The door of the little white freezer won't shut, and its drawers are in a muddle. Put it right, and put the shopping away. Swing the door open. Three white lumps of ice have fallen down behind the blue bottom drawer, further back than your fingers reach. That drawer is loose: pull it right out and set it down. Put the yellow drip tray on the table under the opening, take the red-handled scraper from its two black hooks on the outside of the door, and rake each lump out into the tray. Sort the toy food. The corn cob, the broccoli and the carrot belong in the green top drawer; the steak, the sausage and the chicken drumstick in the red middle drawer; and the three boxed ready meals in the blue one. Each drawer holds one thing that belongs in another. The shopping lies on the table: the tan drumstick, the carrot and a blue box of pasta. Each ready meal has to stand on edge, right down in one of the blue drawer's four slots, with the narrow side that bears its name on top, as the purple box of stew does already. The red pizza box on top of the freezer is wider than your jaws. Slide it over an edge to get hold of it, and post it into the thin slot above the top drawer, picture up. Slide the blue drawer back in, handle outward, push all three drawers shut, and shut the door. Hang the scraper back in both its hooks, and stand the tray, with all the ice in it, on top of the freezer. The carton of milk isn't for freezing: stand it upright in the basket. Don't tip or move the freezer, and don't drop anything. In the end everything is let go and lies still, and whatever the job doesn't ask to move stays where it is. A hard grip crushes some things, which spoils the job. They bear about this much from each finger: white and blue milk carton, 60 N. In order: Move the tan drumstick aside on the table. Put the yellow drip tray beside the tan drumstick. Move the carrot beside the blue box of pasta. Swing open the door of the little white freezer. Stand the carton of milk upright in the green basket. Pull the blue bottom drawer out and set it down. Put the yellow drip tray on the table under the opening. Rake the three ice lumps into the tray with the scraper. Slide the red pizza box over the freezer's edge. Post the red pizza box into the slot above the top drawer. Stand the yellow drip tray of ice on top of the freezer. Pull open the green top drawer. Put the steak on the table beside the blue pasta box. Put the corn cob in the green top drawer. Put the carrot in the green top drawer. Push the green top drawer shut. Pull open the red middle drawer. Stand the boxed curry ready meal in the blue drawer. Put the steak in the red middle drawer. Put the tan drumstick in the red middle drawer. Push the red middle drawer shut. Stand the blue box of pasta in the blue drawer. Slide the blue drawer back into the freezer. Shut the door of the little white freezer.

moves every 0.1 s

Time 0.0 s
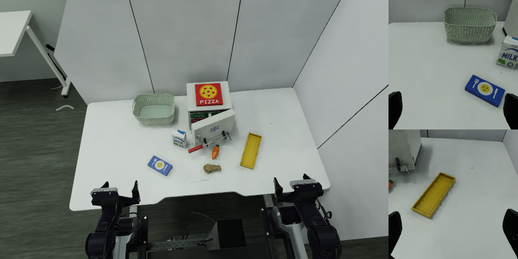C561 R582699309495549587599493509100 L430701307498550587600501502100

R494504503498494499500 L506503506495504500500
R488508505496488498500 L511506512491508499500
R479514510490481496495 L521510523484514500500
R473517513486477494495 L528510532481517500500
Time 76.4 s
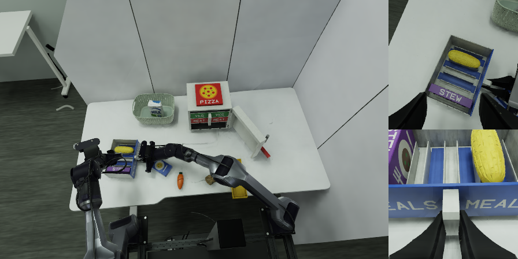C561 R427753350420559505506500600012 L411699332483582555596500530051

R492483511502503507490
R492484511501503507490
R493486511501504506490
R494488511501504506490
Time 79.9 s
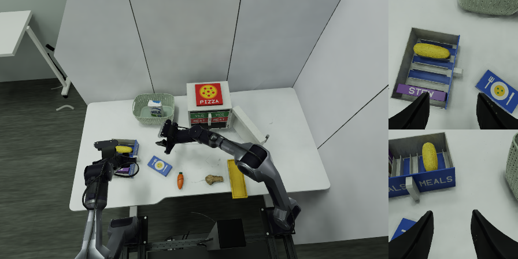C561 R457728366420556519524503597037 L427707335498583556600499505045

R563463517496511497500 L573521507504530498495
R567465513496512497500 L573522507504530498494
R569467510496512496500 L575523508503530498500
R571472505497513496500 L575524508503530498494
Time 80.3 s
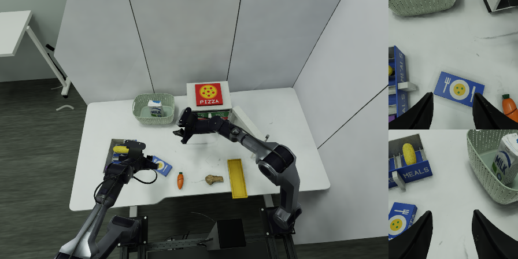C561 R479715371425560527538505592038 L451715338518581555596498471037

R572475501496514496500 L576524507503531498500
R573479496496515496506 L576524506503532497495
R574480494496516495506 L576523506503532497500
R574484490497516495506 L576522506503532497494
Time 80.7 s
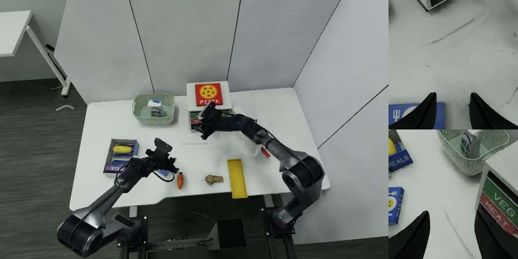C561 R504706371433564538553506584045 L475726340538581544579497438031

R575487486497517495500 L577519508504531497495
R575492481496518495500 L578517508504531497494
R574495478496519495500 L578517508504531496500
R573500474496521495500 L577517507504532496500
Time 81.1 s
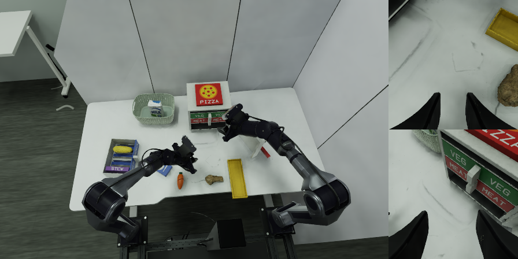C561 R529702365446569548570505571047 L499734344553580530552498415024

R572502472497522494500 L577517506504532496500
R569506469497522494500 L576517502502532497500
R567508468497522494500 L575518498501532497500
R555510472498519496500 L562514496500527497500
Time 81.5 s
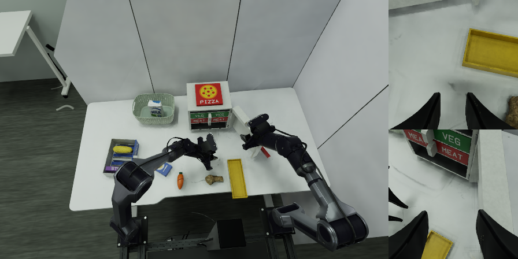C561 R552703355464573558586502552047 L523742349561578513521500402024

R543509477498516497500 L549510495500522497500
R524506487499509498500 L530502494500514498500
R512503495500504498500 L516497493499508499500
R505502499 L507495493499504499500
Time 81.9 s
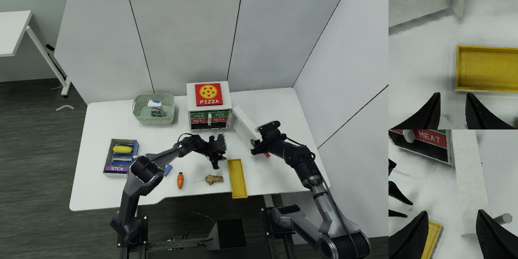C561 R560704351471574561590501543047 L531746349563577505508500400024

R502502500 L505495494499503499500
R502501501 L504495494
R501501501 L504495494
R501500502 L504496495
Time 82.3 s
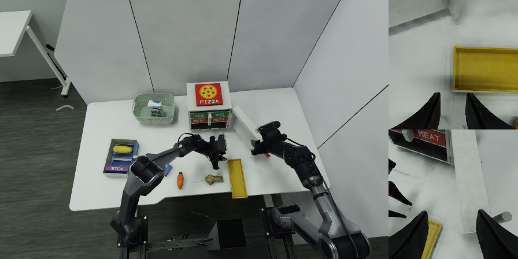C561 R560705351471574560591500542047 L532745348564577504506500400024

L503496497
L502497498
L501498500
hold
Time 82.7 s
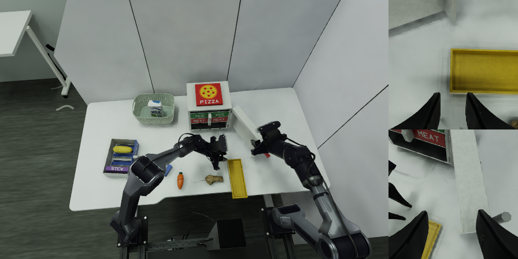C561 R560705351472574561591500542047 L532745348564577503505499400024

hold
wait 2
L508507501
L516516501
L523525502
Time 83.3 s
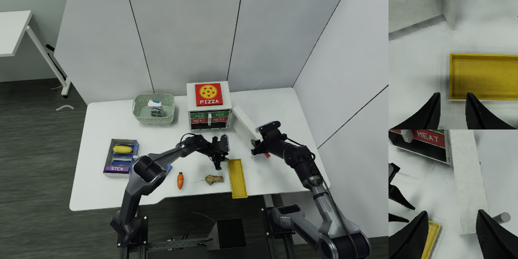C561 R561705351472574561591500542047 L536747348564576502504499400024

L525530503
L524529505
L522526506502499499500
L514517505
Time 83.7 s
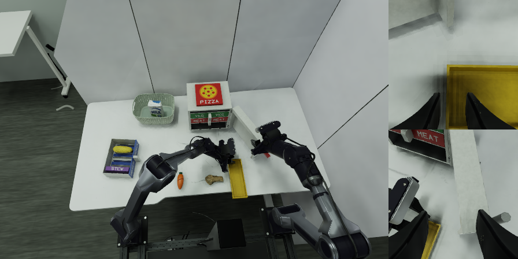C561 R561705351472574561591500542047 L543755348565576501504498400024

L506510505
L502504505
L501503505
L500503504
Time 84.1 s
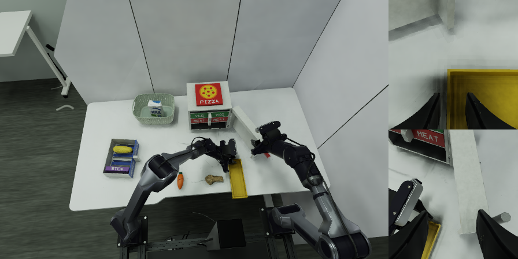C561 R561705351472574561591500542047 L544756348565576501504498400024

L500504504
L499503503501499501476
L499503501500499501476
L500501501500499501490
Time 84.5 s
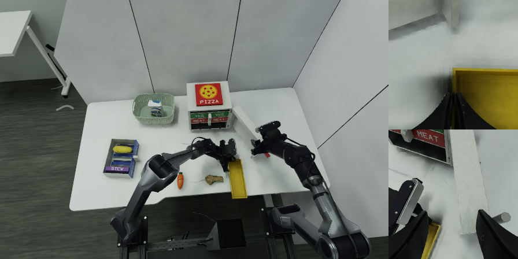C561 R561705351472574561591500542047 L544757349565576503505500400003

hold
hold
hold
hold
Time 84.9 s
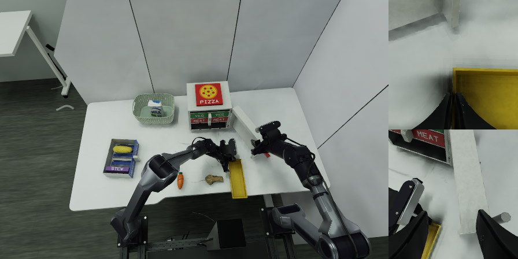C561 R561705351472574561591500542047 L545757349565576503505500400003

hold
hold
hold
R503499499505500497500 L499487500
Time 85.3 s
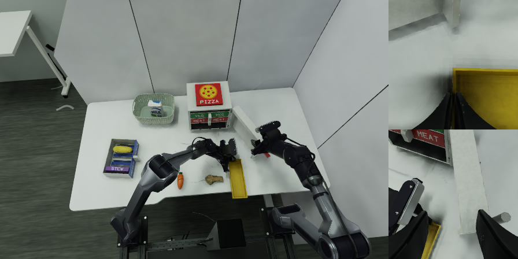C561 R561705351472574561591499542047 L545757349564577503505500400003

R506499498510499493500 L499474499
R510498497518498488500 L490469503498493503498
R511497495523496485500 L483465507495487506498
R513496495527496484500 L475474510493479509498
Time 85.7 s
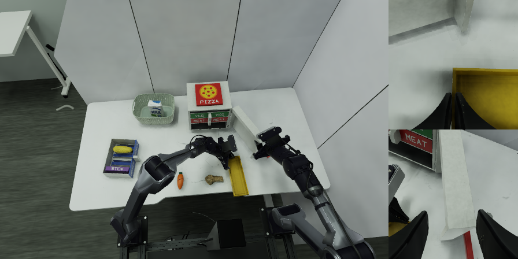C561 R565705351480564574589480542047 L541750351559580507515498401003

R514495495528495485500 L469485512492474512498
R516493494530495485494 L466491514494471512498
R518491493531495484494 L463494514495469512498
R524497492529497481492 L463496514497469510498
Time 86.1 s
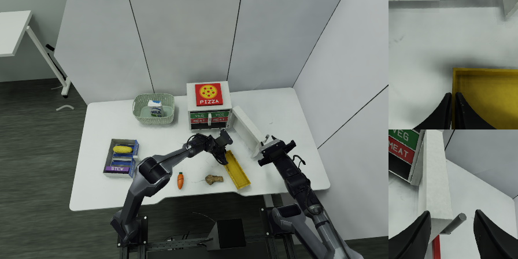C561 R571703349485539591582453533041 L530748356544588518546496411003

R528504490526497478494 L463495513498468509498
R525512493515498484494 L464495513501468507498
R513524491500494495500 L475494508501478504498
R508545490486492504500 L475494509503478504498
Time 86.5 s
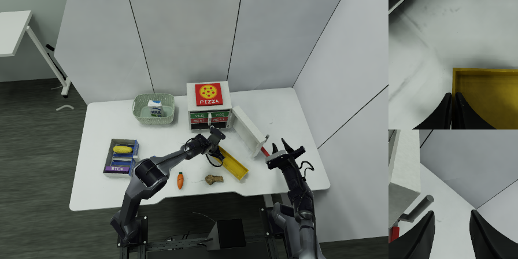C561 R582707348491525596572435524034 L520748360528591530572500431003

R504558490477492514500 L473494511505476503498
R503559492476494520500 L467493514506470502498
R502550494478496524500 L463493515508468500498
R503543495479497526500 L462493516510468498498
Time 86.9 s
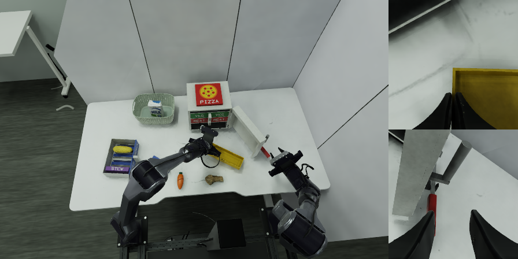C561 R583726345477548585581460544034 L510748364514589543590507458003

R503536496482498526500 L462493516512468496498
R502533496484498525500 L463492517513469494498
R501526497488498521500 L465496520514472492498
R501520498491498518500 L466500523515474490498
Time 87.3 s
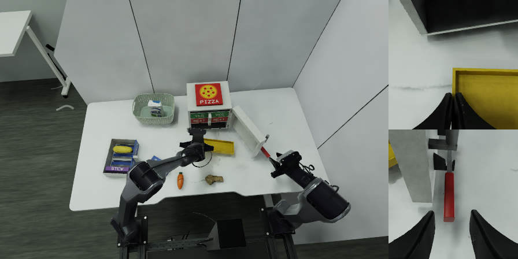C561 R584736345463555575586490550034 L499748368501583556599507488003

R500510499495499511500 L476508524511482492498
R499504499498499505500 L485515524507490494498
R498501499 L493513516503497498498
L496507508
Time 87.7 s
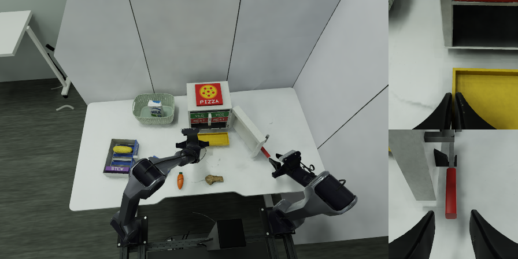C561 R585738344457555572586500551034 L493752374497577564600500504003

L497500503
L497498502
L497498502
L497498502
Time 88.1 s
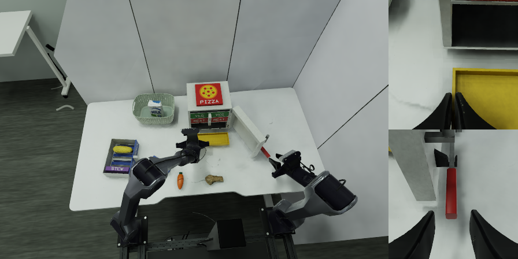C561 R585738344457554572586500552034 L493752375498577564600500504003

L497498502
L498498501
hold
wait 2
L500505505
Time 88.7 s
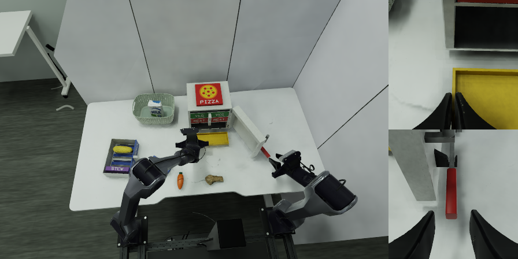C561 R585738344457554572586500552034 L493752375497577564600500504003

L500511510501500499498
L500511509
L501511511
L502510512500499498498
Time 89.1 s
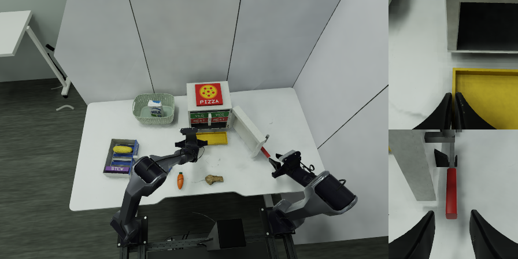C561 R584738344457554572586500552034 L492755378498576565600500504003

L503509512
L503507509
L503504509
L503503510
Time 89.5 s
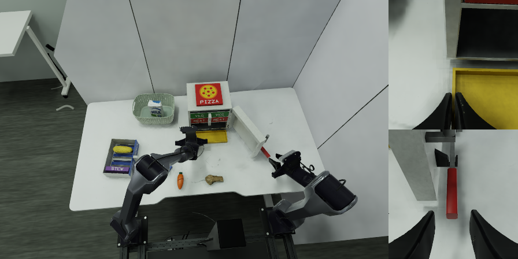C561 R584738344457554572586500552034 L492757381498576565600499504003

L502503510
L501503510
L501503509
L502503506
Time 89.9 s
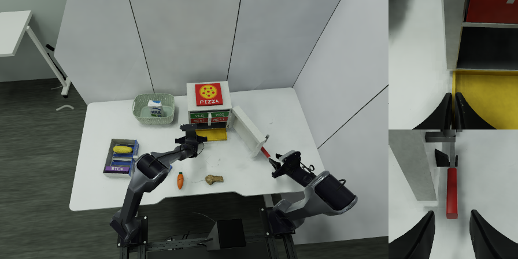C561 R584738344457554572586500552034 L492757383498576565600498504003

L502503503
L502503501
L502503501
L502503501500500499518
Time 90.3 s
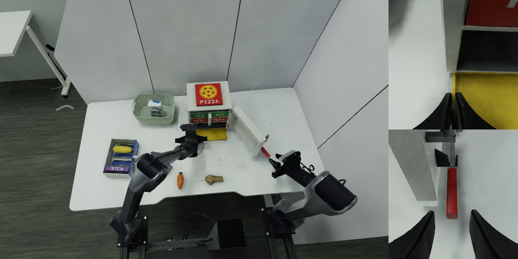C561 R584738344457554572586500552034 L492757384498576565600498504005

L502503501500500499518
L502503501500500499512
L500502501
hold
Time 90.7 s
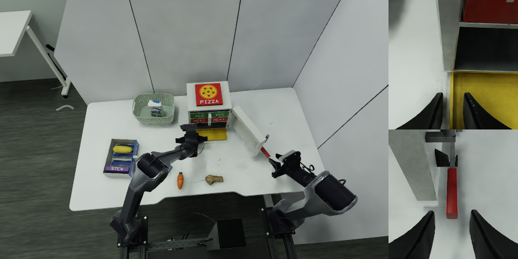C561 R584738344457554572586500552034 L492758384499576565600498504019

hold
hold
hold
hold
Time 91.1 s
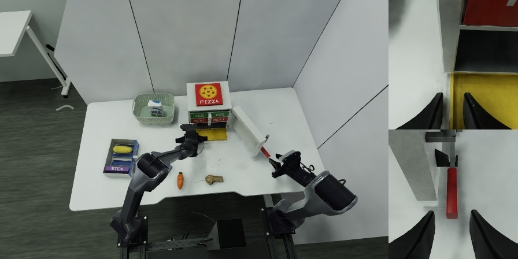C561 R584738344457554572586500552034 L492757384499576565600497504019

hold
L500487492
L499473484
L500469476501506509506
L502471472503513518506
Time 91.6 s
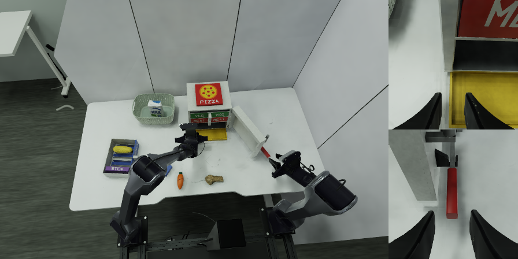C561 R584738344457554572586500552034 L493750381499575566600500501023

L504481471505519526510
L503487473506521529507
L503489475507522530509
L503488477508522530507
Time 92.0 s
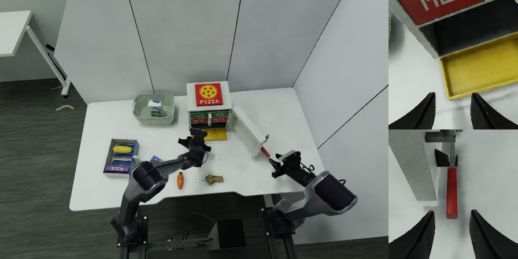C561 R584738344457554572586500552034 L495747373495572570595525481034

L503488477508522530510
L503487477508522530507
L503487477508522530509
L503487478508522530507
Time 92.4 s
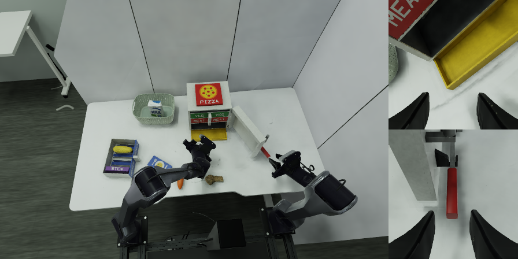C561 R584738344457554572586500552034 L499744365492564576570558459048

L503486478508522530510
L503486478508521530507
L503486478509522530509
L503486478509522530506
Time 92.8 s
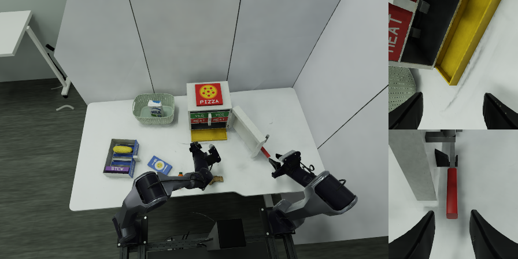C561 R584738344457554572586500552034 L501741358494557582536578449060

L503486478509522529509
L503486478509521529507
L504486478509521529506
L504486478509522530500
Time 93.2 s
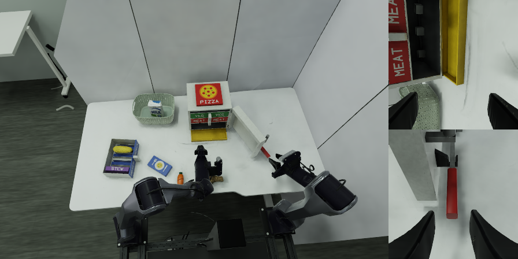C561 R584738344457554572586500552034 L504739351499550586497586450069

L503486479509522529500
L503486479509521528500
L502488483508517524500
L501489486507514519500
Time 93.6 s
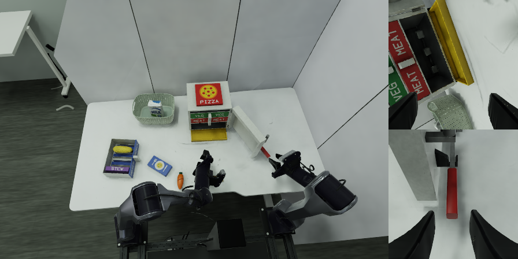C561 R584738344457554572586500552034 L506736345507546588461583460069

L498491492505508512500
L497493496504503506500
L496494498503500503500
L496494499503500502500
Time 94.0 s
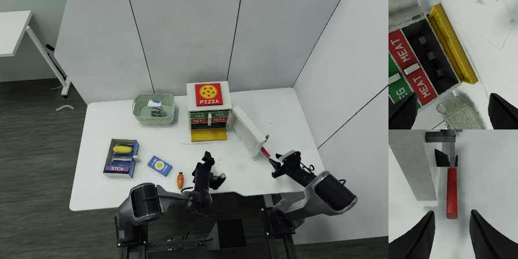C561 R584738344457554572586500552034 L507735344508545589454581463069

L496495499502500502500
L496495499
L497496499
L497497499
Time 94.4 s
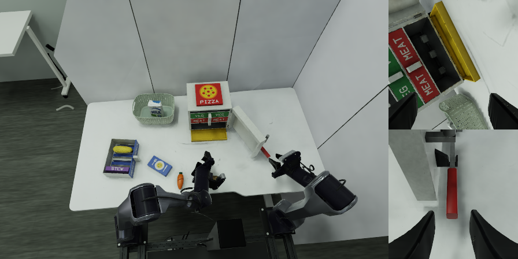C561 R584738344457554572586500552034 L506734344508544590453581465069

L498499499
hold
hold
hold
R496505507
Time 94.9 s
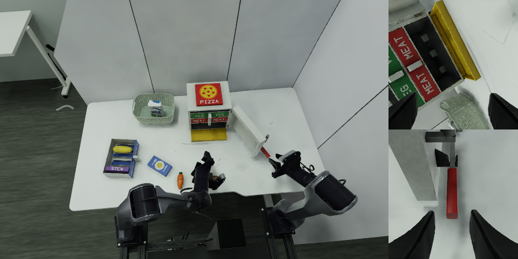C561 R584738344457554572586500552034 L506734343508544590453581465069

R493510513500501500500
R490514519500502500495
R491516521500503499495
R492516520
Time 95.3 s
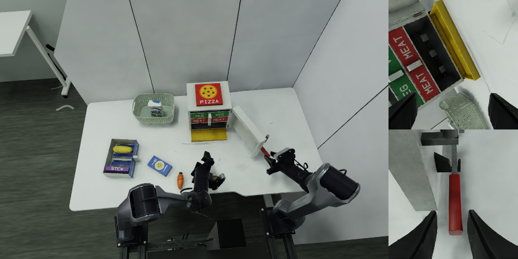C561 R581742349456553572586502551029 L506734343508544590453581465069

R493515518
R497510512
R500505507
R502501504
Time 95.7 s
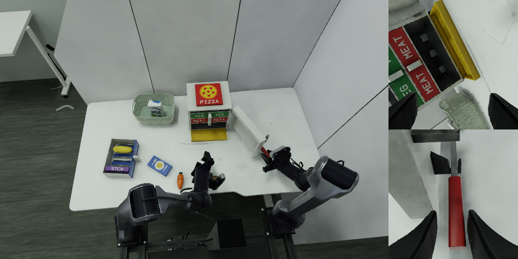C561 R578745353457554573587503549029 L506734343508544590453581465069

R502501503
R502501503
R502500503
R502500502500500498471
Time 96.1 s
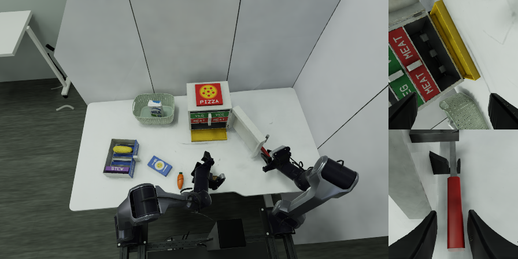C561 R578745353458554573587502549022 L506734343508544590453581465069

R502500501500500499471
R501500501501500499486
R501499501501500499487
R500499501500500500487
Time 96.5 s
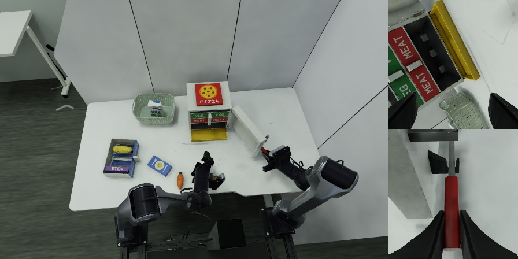C561 R579746353458554573587500550014 L506734343508544590453581465069

R500500500500500501487
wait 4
R499489500 L488498500498495496500
R500478500 L477496499496490492500
R507470504 L462494498493483485500
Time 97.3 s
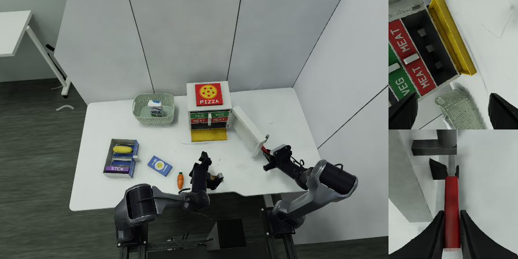C561 R579742354458554573587501550014 L502733342505546589459582460069

R515467508 L453493498491478480500
R521462511504503499490 L448493499491475477500
R522456513508506498490 L448493499491474477500
R512443511518511498490 L451494498492474476505
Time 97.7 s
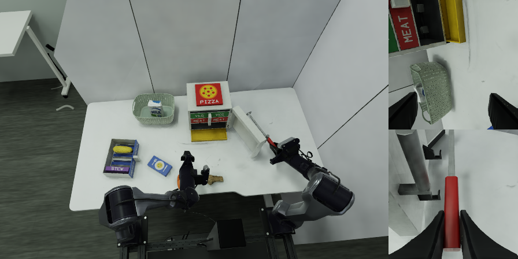C561 R585730358461551577588497547014 L485729341493552585491584447071

R502432510526513498490 L454495498493475476505
R494423508532514500490 L456496498494475475500
R491419507534513501490 L458496498494475475500
R487418504534510505490 L460496497495474475500
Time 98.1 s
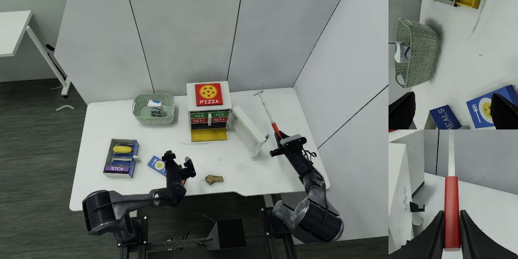C561 R583706361474522594594484530014 L470726340484559579529579446074

R485417502534508508490 L461496497496474475500
R473428493530504516490 L463496497497474476500
R463439484527500522490 L464496497498474476500
R452460474518493527490 L466496498499474476505
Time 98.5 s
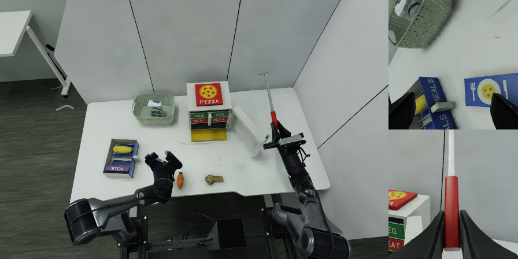C561 R572684359475488596597494525014 L457724338477566572563566459075

R447476468511488529490 L466496498500473476505
R445489465502484529490 L468496498500473476500
R446496465496482527490 L469496498501473477500
R452511467487483523490 L470496498502473478500
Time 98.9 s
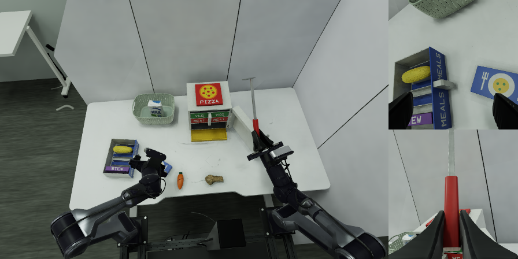C561 R551681347461478589586524544014 L445722337472571565586548484078

R456524469481483519490 L471496498503473478500
R468546473476489509490 L471496499503472478500
R478561477473494499490 L472495499504472479500
R491572483474500489490 L473495500505471480500
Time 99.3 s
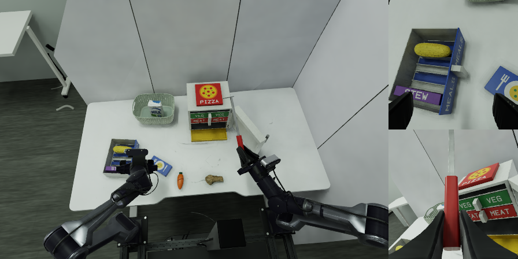C561 R539696337449498586576545546014 L433721334467575557594529516078

R497578487475502481490 L474493501506471480500
R501577489478505475490 L475491502507472481500
R501572489481505472490 L476490503507473481500
R501567489484507469490 L481491504507477484500
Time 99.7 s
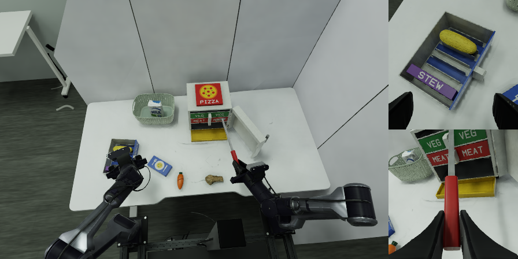C561 R539722333458534584590531532014 L423719332463578550587511547078

R500560490487508469490 L486492505506482487500
R493550500490512473490 L494493506505490492500
R488543509493515477490 L499494507504495495500
R482528519496515487490 L502494508504498497500
